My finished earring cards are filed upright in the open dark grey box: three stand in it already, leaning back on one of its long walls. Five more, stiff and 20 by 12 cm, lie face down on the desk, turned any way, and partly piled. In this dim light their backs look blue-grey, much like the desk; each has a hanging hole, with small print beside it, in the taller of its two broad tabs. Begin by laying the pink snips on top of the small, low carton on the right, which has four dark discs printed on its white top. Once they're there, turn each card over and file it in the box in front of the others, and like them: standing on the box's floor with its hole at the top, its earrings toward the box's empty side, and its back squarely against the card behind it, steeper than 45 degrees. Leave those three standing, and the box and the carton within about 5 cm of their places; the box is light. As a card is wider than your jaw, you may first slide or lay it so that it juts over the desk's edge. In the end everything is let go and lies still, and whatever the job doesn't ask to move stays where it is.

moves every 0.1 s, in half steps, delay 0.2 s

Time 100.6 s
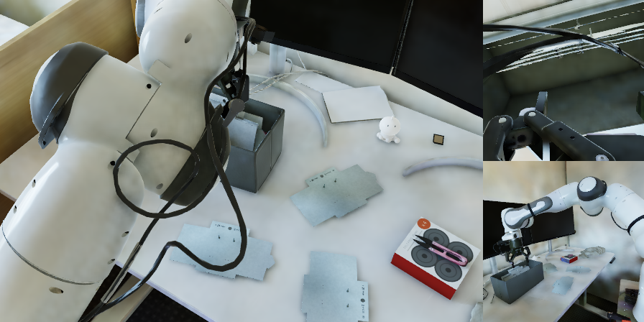C548 R486691458490599487573498431089e472597351

R488474449504554498500
R490476449504554496500
R490478449506554497500
R492480449506554497500
R495482447506554497500
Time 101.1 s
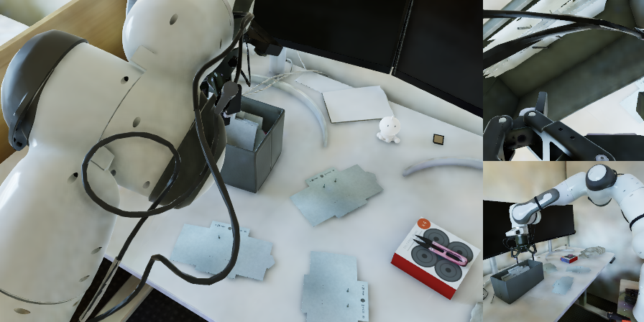C548 R485687450487599491548498412089e471587343

R497484448504554496500
R498486450505554494500
R500490452505554494500
R500494452505554494500
R504498452505554494500
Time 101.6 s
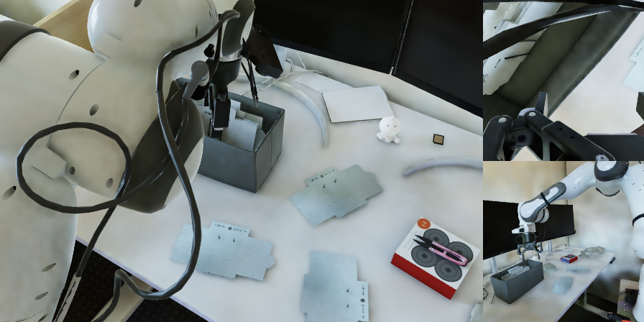C548 R485684441487599495516497401089e466578334

R506500452505554492500
R508502455505554492500
R508504457505554492500
R510508459505554492500
R511510461505554492500
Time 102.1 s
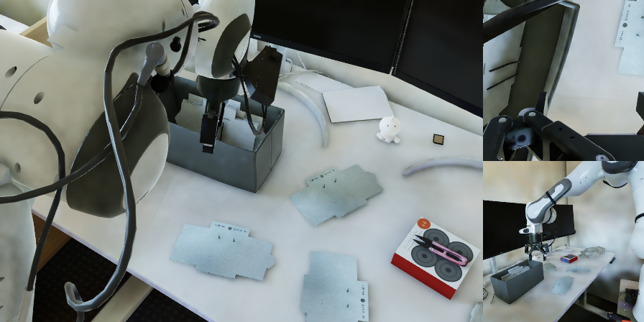C548 R486685432489599499481497402089e460572328

R511514463505554492500
R511516465505554494500
R509520467505554494500
R511522469505554494500
R511526471503554494500
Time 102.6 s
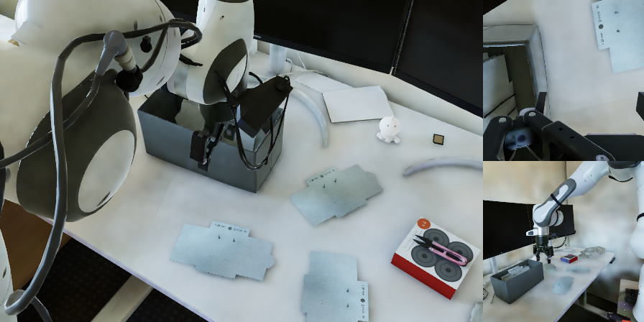C548 R489690422492600501446497416089e454569324

R510528475503554494500
R510532479503554494500
R510534481503552494500
R509538485501552492500
R509540487501550492500
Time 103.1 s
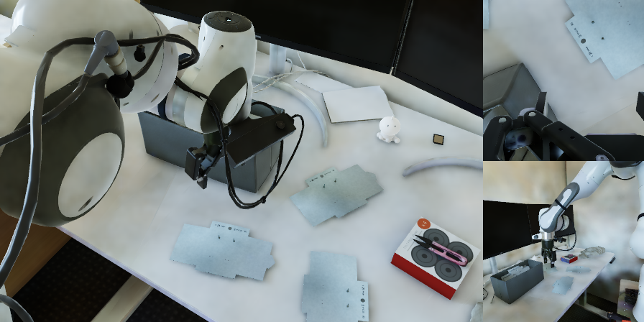C548 R491696416494600502422497438089e453568323

R509544493501550492500
R508550495501550494500
R508556501501550494500
R508562503500550496500
R507566509500550496500
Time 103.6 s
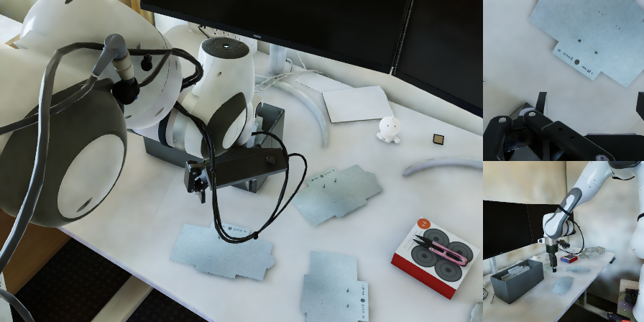C548 R493705409498600501404498472089e454569324

R507568511500550498500
R505568514500546498500
R505562516502540498500
R504556520502534498500
R504538522502520496500
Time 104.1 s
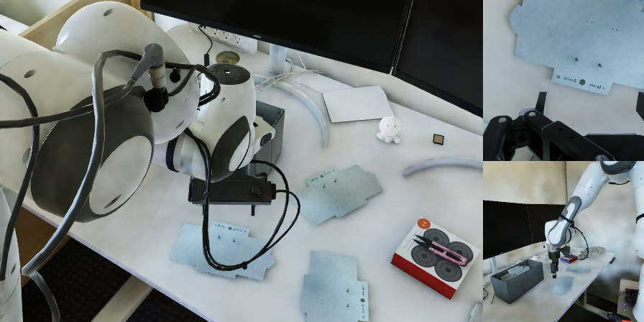C548 R494714407499600499400499502089e458571328

R504532524502516496500
R504528526502512496500
R504528526502512496500
R504526526502508498500
R504526526502508498500
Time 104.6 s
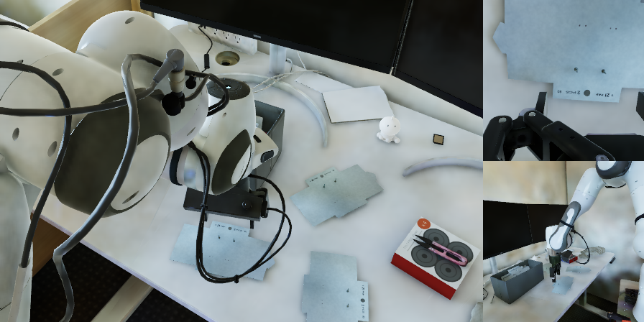C548 R494721406499600499402499519089e461574331

R506528529502506498500
R506526529
R506524529502502496500
R504520528
R504516526
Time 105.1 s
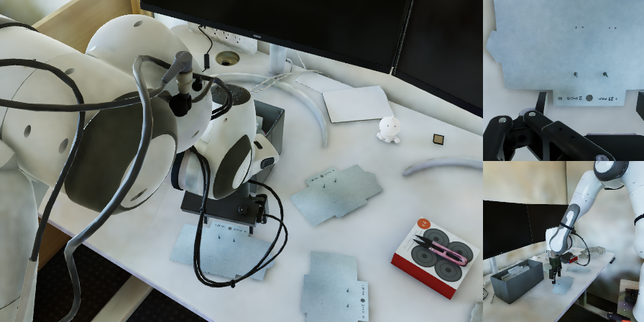C548 R494723406498600499403499525089e462575332

R504512526
R504510526
R506510527
R504510526
R502510522
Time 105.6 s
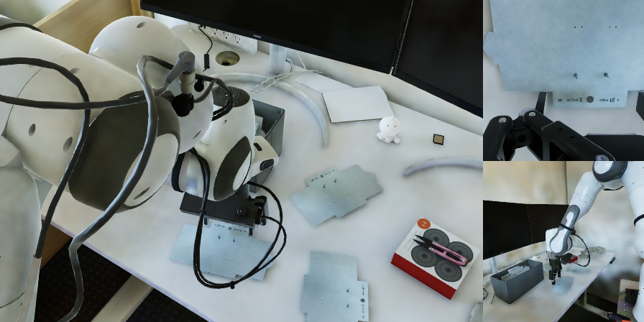C548 R494724407499600499403500526089e463576334

R501508516
R501506508
R504502502
hold
R500496498
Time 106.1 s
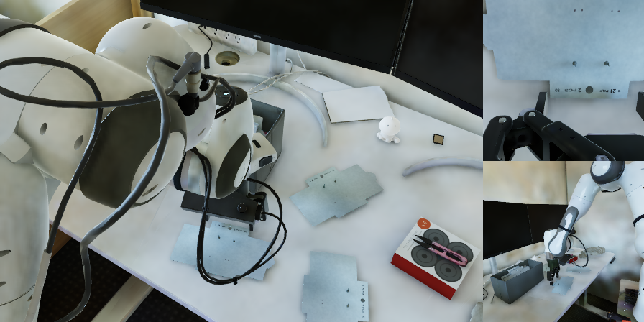C548 R494726410500600500403500524089e464578335

R498496498
R498496498
R498496498
R498496498
R498496498
R498496498
R498496498
R496500496
R497504492
R497510492
R497516492
R497518494
R499520494
R498520496
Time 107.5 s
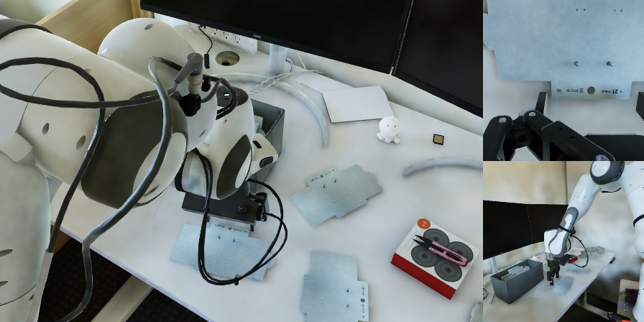C548 R495727410500600500403500524089e464578336

R498518496
R498516498
R498514498
R498512498
R498510498
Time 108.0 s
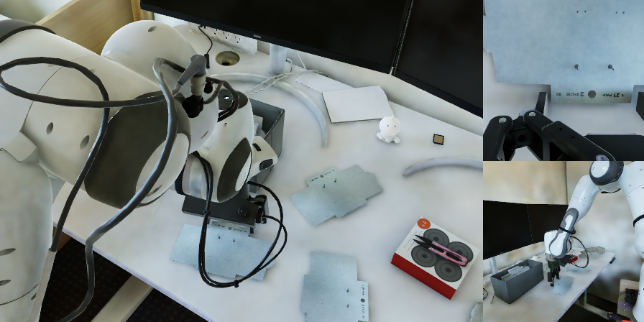C548 R495728409500600500403500524089e464579336

R498508498
hold
hold
hold
hold
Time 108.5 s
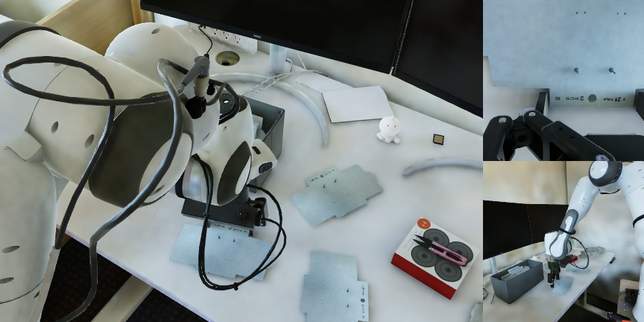C548 R494729409500600500403500524089e465579337

hold
R500498500500500500479
R500498500500500500479
R500498500500500500482
R499498494500502502489
R499498494500502502489
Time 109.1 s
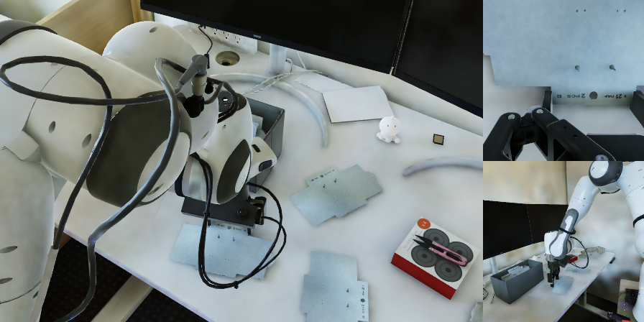C548 R494729410501600500403501524079e464579337

R500498496500502502489
R500498496
R500498496
R500498496
R500496498
R500496498
R500496498
hold
R498496498
R496498500
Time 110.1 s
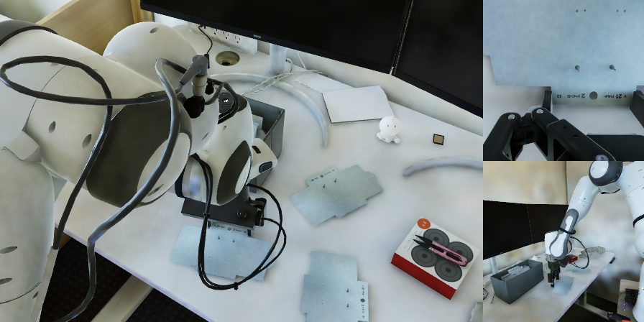C548 R495729409500600500403500525079e465579336

R494498499
R494498499
R496498500
hold
hold
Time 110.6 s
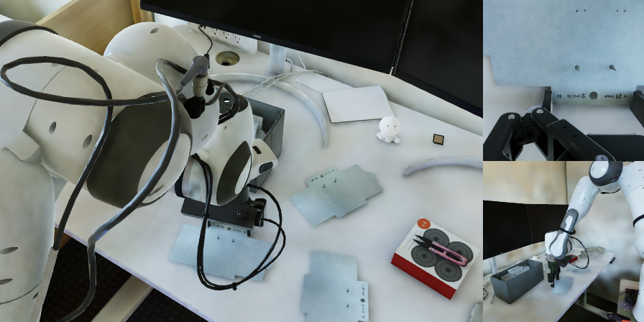C548 R494729409500600500403500526079e465579336

R502498496
R500498498
hold
hold
hold
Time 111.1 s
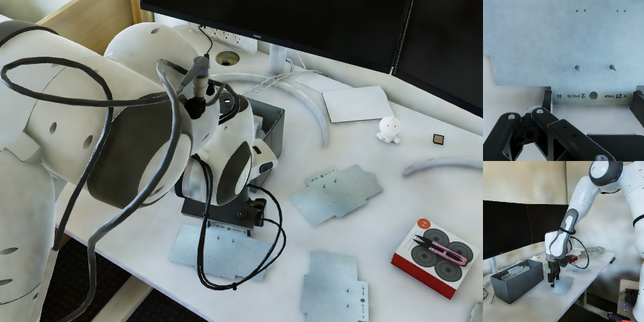C548 R494729409500600500403500525079e465579336

hold
hold
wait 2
R488488499500490500490
R476474500500482500490
R456460500500468500490
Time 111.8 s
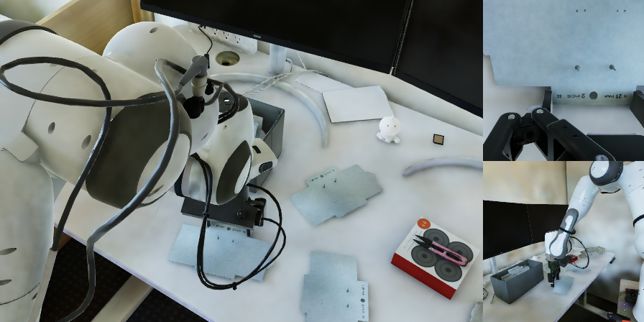C548 R494728409500600500403500525079e464578336

R442452497500458500490
R434450496500452498490
R430450492500448498490
R430454492500448498490
R430458492500448498490
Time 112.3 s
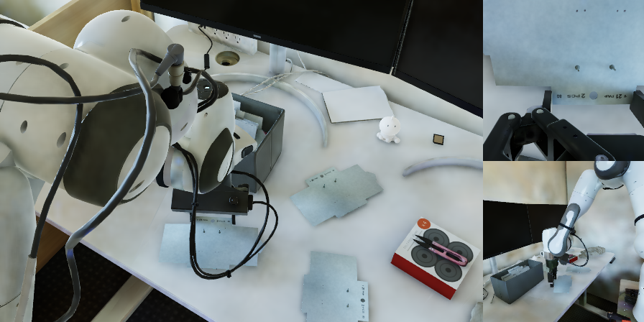C548 R483721410499600500400499498079e459574332

R432460494500448498490
R432462494502446498490
R432464496502446498490
R434464496502446498490
R434466498502448498490
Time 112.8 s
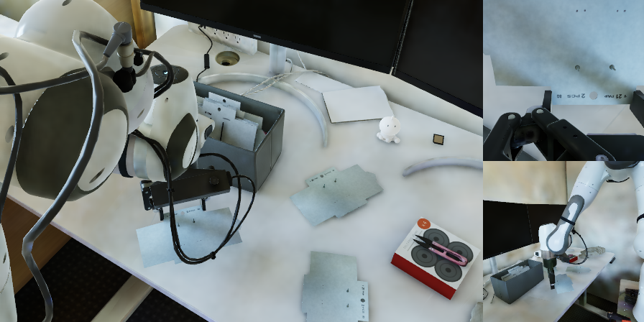C548 R469715409499600499406499467079e451569328

R434466500502448498490
R432468502502448498490
R432468502502448498490
R431470504502446496490
R431472506504446496490
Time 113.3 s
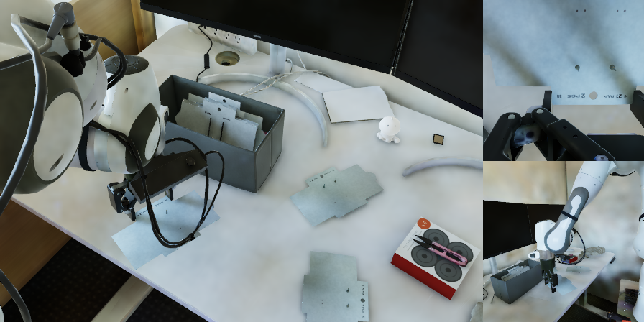C548 R454710408498600498423498437079e443566325

R429476508504446498490
R425478507504448498490
R423480509504448498490
R421480511504446498490
R419484513504446498490
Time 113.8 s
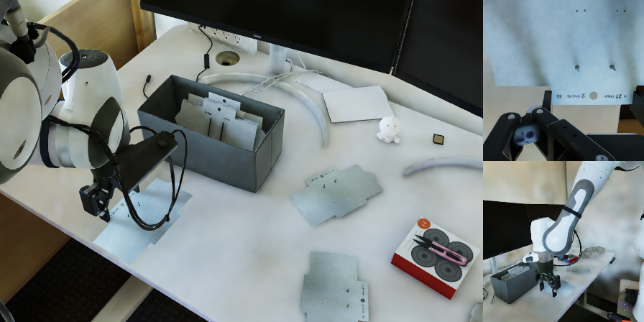C548 R440708407499600498449498414079e436564322

R418486515504446498490
R418490515504446498490
R418494515504446498490
R418500517504446498490
R418504517504446498490
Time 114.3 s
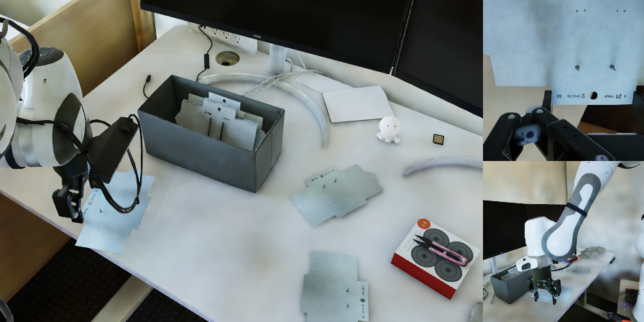C548 R425707407499600498482498402079e431564321

R416512519504446500490
R414520523504446502490
R411530526504444504490
R407536532505444507490
R406544538505446510490
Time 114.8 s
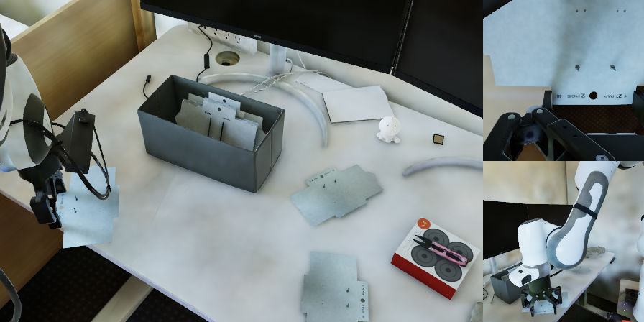C548 R410709404504600497519496402079e431565324

R410550540505448510490
R432542540505462510490
R440546539503466510490
R448546540503468510490
R451544538505468510490
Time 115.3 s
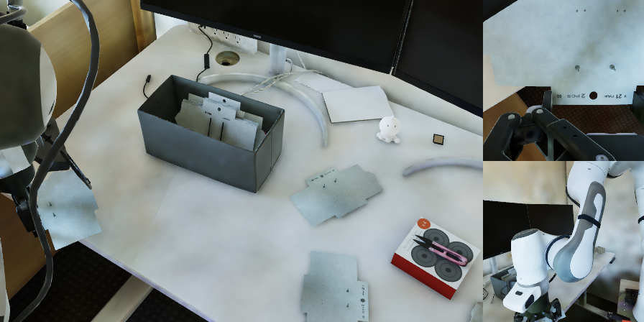C548 R399716404504600497548496412079e436569333

R457538536505476510490
R461534535505480508490
R467532535505482508490
R469530535507482509490
R471528536507484509490
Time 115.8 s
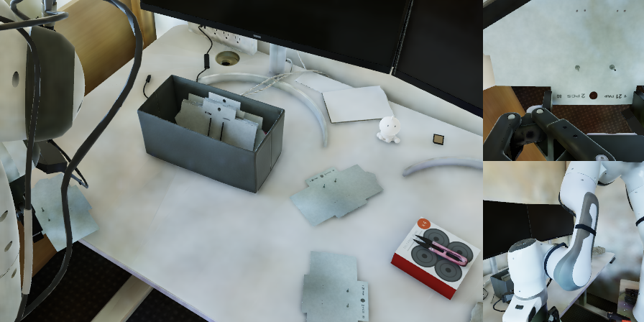C548 R395722405504600497561495421079e439573340

R473528534507488507490
R475528534505488507490
R475522532505492507490
R475520532505494508490
R477520532507496507490
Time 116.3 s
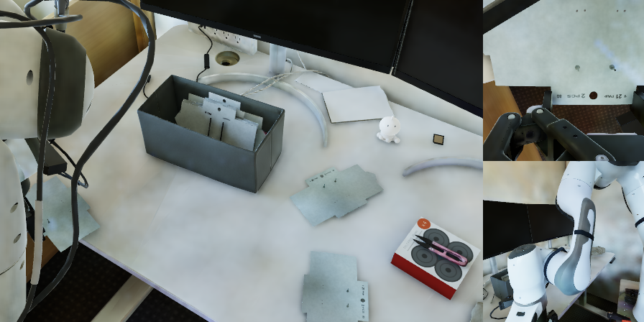C548 R394725405503600497566495425079e440575343

R479516530507496507490
R479514530507498507490
R477512530505498507490
R479510530507498507490
R479510530507498507490
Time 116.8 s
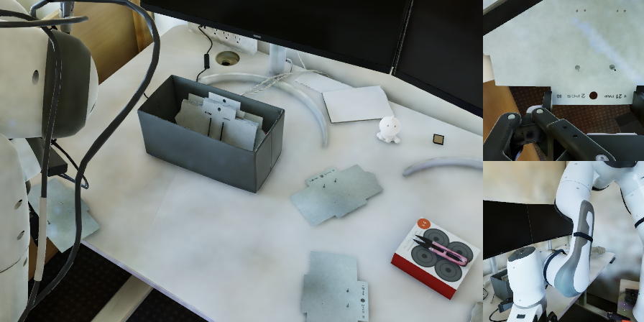C548 R394726405503600497568496426079e440576345

R482510525505500507490
R487508515
R491506507
R496502502
hold
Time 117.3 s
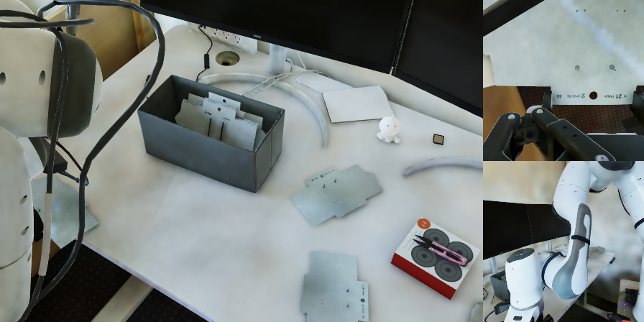C548 R391728409500600500569500427079e440578347

R502496498
R502496498
R504496498
R504496498
R504496498
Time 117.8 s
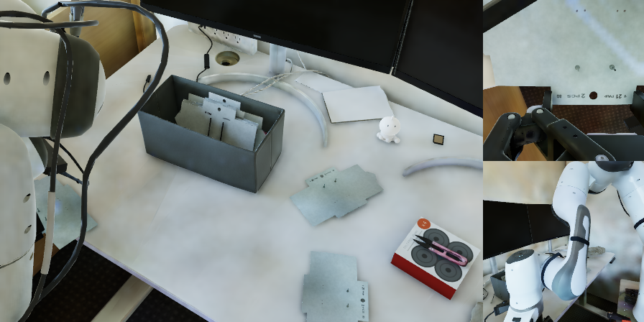C548 R391728409499600500568500427079e441579348

R504496498
R504496498
R504496498
R504496498500500498514
R502496498500500498510
R502498498500500498510
R502500496
R501500494
R501500494
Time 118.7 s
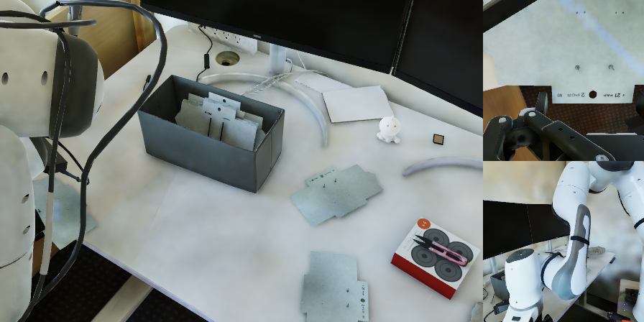C548 R391727410500600500568501427089e440578348

R500500496
hold
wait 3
R502498498505500492500
R502494498511500485500
R500488498522500474500
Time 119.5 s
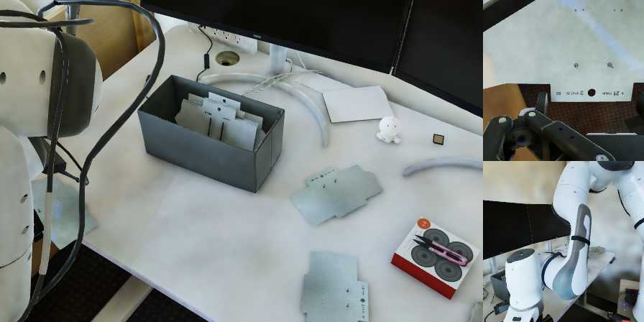C548 R391727409500600501568500427089e439578347

R498480498529500466500
R498478498535500463500
R500478500536500461500
R504482500538502461500
R506488501535502463500
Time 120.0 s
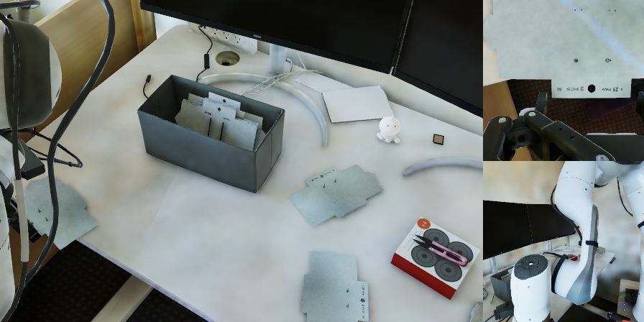C548 R390726409520596518569499427089e429575344

R508494501535502463500
R508498501535502463500
R506500503533502463500
R504506500533500463500
R502514500531500465500
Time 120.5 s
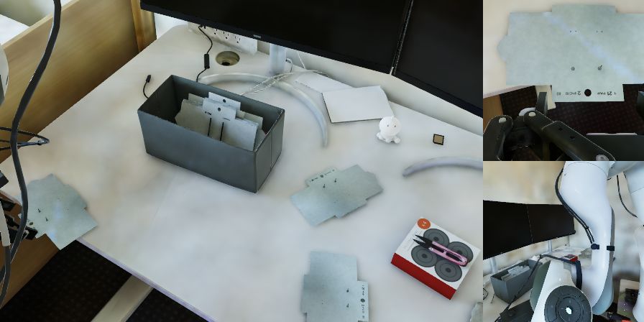C548 R392721410544580541568500426089e418575342

R502520502529502464500
R501526506529502464500
R499528508529502462500
R499532510527502462500
R501536508527502462500
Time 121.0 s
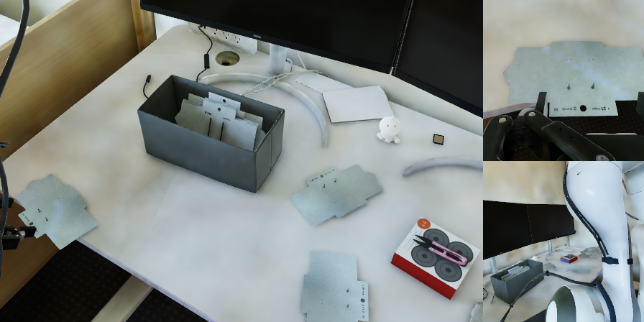C548 R393717410559557557568502427089e409578344

R503538508528504460500
R505540508528504460500
R505544508528504460500
R507546507525504462500
R508546505521504466500
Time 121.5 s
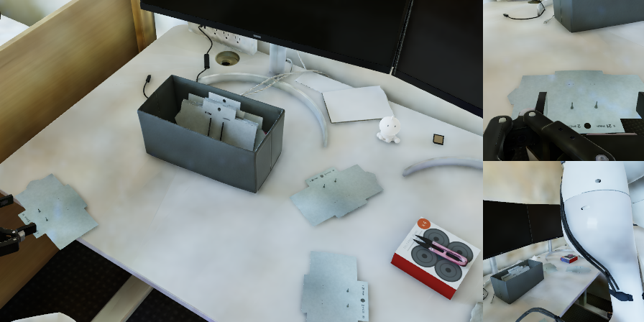C548 R394715412570526567568503427089e397590351

R510546503517506469500
R508548501510506477500
R508550501506506482500
R508552499501504488500
R508554497497504492500
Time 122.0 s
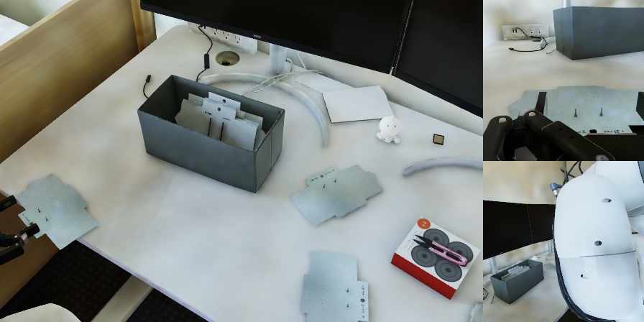C548 R394717413573502569569503427089e386604355

R509548493495504493500
R509544493494506495500
R509540491494504495500
R509538491494504495500
R511538491493504493500
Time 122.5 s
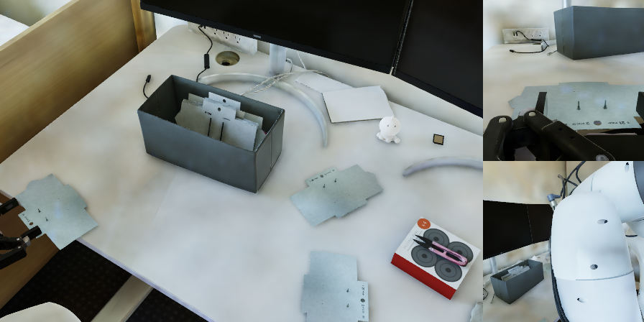C548 R394720414573500569569504427089e384609356

R511538491493504493500
R511536491493504493500
R511536491493504493500
R509532491492504495500
R505522494494504495500
R502510498
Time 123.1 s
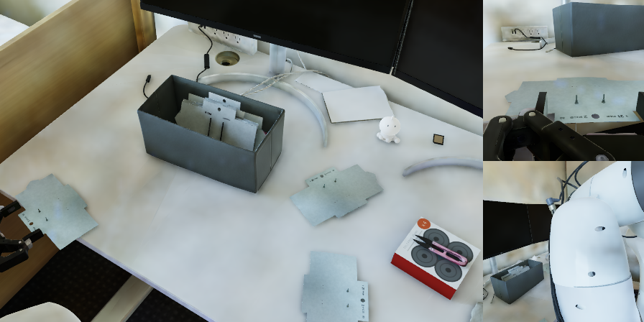C548 R395722413573500568568502427089e384610357

hold
R500496500
R502494498
R502494496
R504496496
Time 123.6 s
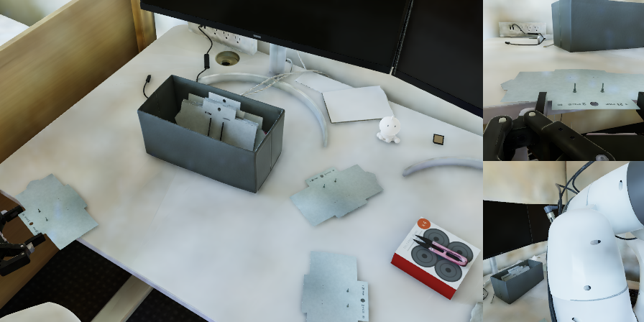C548 R395725413574500568568500426089e383613358

R504496496
R504496496
R502496496
R502496496
R502496498
R500496498
